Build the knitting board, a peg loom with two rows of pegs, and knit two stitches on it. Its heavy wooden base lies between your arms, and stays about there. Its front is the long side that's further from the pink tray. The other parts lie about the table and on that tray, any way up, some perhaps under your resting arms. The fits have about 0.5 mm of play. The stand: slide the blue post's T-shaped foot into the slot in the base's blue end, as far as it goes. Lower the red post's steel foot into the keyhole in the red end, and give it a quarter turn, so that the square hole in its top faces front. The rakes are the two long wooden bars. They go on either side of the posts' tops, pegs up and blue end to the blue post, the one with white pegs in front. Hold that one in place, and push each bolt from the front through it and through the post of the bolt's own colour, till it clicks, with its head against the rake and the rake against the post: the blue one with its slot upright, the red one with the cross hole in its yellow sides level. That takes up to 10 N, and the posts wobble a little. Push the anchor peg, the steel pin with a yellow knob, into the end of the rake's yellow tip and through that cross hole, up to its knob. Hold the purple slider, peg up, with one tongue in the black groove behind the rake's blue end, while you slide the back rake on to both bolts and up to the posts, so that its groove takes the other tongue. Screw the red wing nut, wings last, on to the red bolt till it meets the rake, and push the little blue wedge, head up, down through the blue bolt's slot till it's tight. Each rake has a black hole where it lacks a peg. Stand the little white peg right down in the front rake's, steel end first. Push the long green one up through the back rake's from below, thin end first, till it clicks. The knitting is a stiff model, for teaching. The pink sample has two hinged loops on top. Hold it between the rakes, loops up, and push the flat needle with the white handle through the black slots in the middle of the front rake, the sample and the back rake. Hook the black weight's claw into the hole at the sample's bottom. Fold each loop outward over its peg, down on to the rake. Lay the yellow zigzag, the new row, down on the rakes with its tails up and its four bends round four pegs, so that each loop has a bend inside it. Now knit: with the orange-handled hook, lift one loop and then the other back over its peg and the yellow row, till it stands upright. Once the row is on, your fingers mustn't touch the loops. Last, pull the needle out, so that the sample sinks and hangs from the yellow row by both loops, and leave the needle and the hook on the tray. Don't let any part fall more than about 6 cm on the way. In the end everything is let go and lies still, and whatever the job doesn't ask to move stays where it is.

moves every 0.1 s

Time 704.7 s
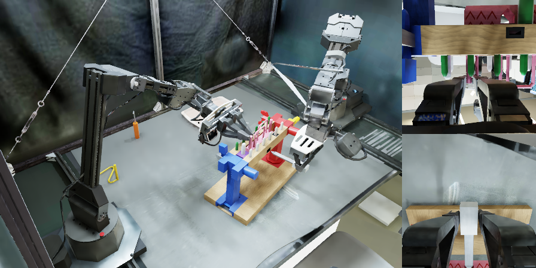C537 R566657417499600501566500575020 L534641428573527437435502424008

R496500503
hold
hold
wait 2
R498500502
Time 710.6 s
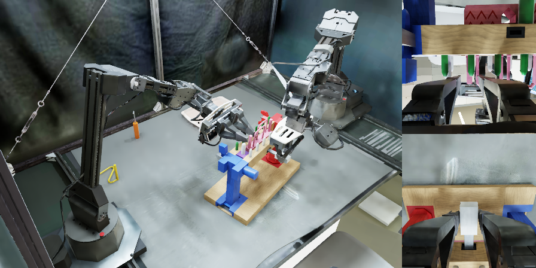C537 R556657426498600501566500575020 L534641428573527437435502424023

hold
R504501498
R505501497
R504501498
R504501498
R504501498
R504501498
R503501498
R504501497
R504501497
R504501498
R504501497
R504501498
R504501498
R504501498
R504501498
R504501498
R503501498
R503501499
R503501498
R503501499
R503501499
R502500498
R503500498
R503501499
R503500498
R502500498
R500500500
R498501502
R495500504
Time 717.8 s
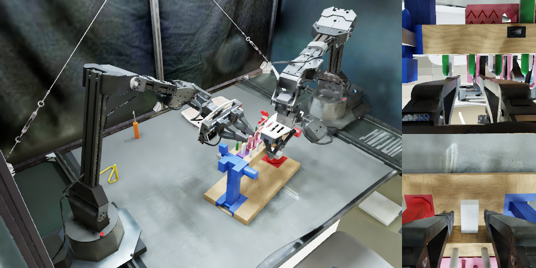C537 R551657431498600501566501575035 L534641428573527437434502425024

R503500498
R503501497
R502500497
R503500497
R502501497
R502500497
R502501497
R502500497
R502500497
R502501497
R502500497
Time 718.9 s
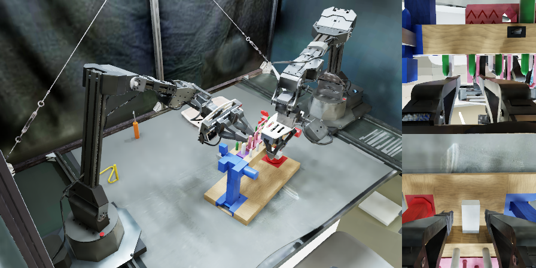C537 R551657431498600501566500575036 L534641428573527437434502425024

R501500498
hold
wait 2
R499489499 L492497507
R499476499 L483494515
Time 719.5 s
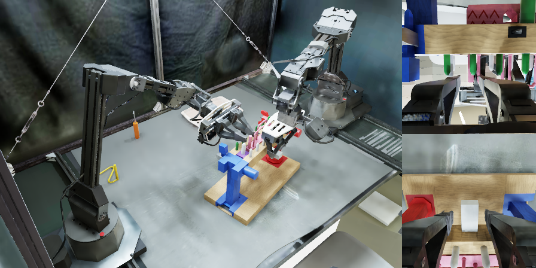C537 R551655430498600501566501575036 L533641428573527437434501425024

R499461502499502500500 L474484527
R499450505498504501500 L471476535
R499444515497511502500 L473468541502499499521
R500441524495517503500 L477463545503498500521
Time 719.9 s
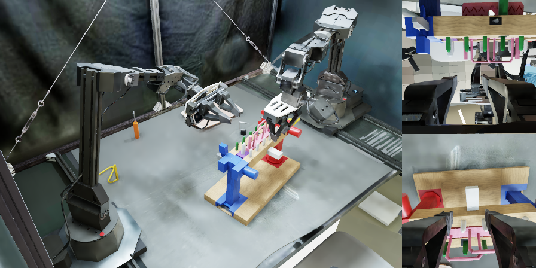C537 R552640432498600500572501569036 L523631440574527438435503424038

R501447529494519503500 L485471544508497502511
R501455531494519503500 L491482542512495505500
R501468525496515502500 L497491532511496505500
R503474526496515501500 L500499530512495506500
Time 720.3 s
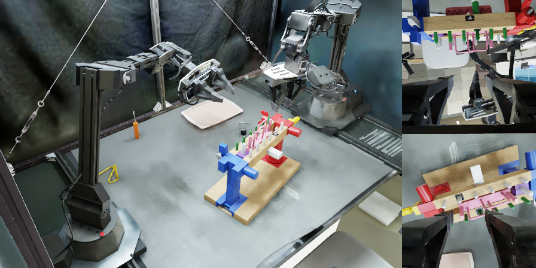C537 R553625441494600494585508552036 L520624453575537445438509422044

R505475529496518501500 L503506530515493507500
R504480524497514501500 L502506524512494506500
R506481526497514501500 L502509525513494507500
R507481529496517500500 L501512529515493508500
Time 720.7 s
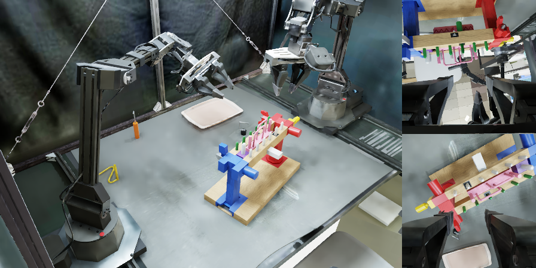C537 R556617449491599491593512535036 L520627462575551458443517420044

R505485524497513500500 L502510523512494506500
R505488523497513500500 L501510521511495505500
R506491523497513500500 L501510521512495505500
R506490522497513501500 L501511522512495505500
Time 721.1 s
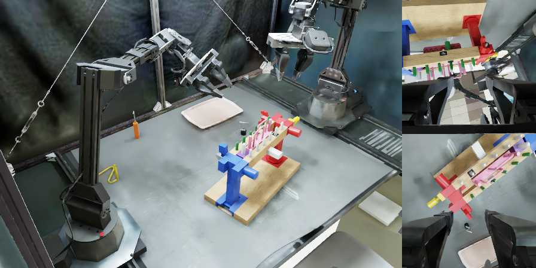C537 R558611456488599488597514518036 L520630469574561470448523418044

R503494516498509500500 L501507515509497504500
R503497513499508500500 L501504513508498503500
R503499513499508500500 L501505512508498503500
R503499513499507500500 L502504512508498503500
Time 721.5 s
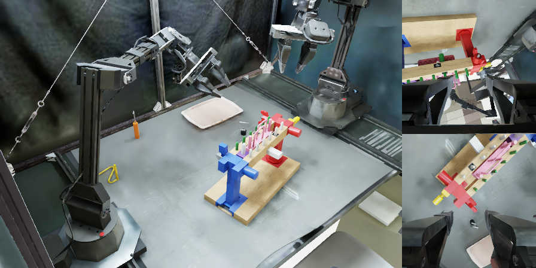C537 R560609460486598486598515509036 L519633474572566478450528418044

R501500512499506500500 L502504510507499503500
R501501511499506499500 L502503508506499502500
R501501509499506499500 L502503508506499502500
R501501509499506500500 L502502509506499502500
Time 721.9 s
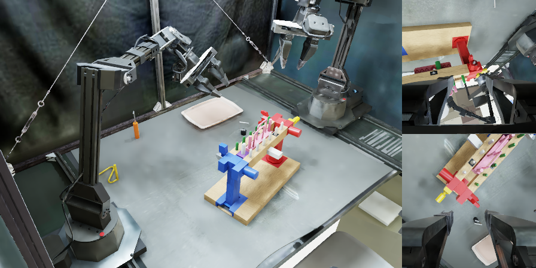C537 R562607463485598485599515502036 L519634477570569484451531418044

R501501509500505500500 L502502508506500502500
R499502506500503500500 L503500505505500501500
R498504504 L503499503503501500500
R497505503 L503500501
